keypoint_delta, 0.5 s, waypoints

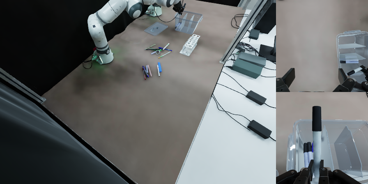R 424 676 1458, 47 83 30, 75 -20 -63, 15. L 670 384 1560, 3 100 6, -61 7 -79, 88. Camera 862, -5 83 55, 100 6 0

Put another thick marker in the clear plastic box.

R500498499484505512514498488
